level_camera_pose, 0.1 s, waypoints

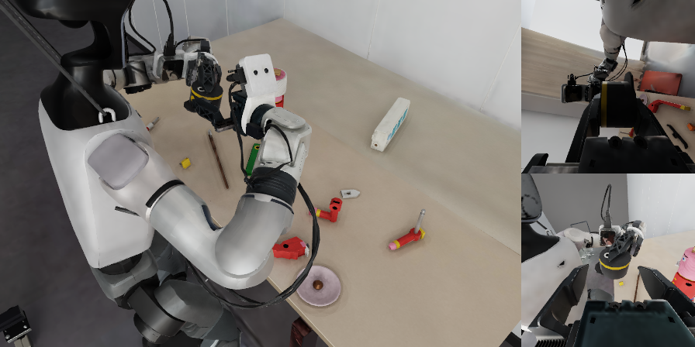R -73 356 559, -68 14 72, 74 19 65, 75. L -95 368 580, 17 2 -99, -24 97 -2, 34. Camera 624, 0 69 73, 100 0 0
R482589390432514572574519565075 L476592395517502401476597498034

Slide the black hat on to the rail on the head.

R480590392432514572573519565076 L476592395516502401476597498021
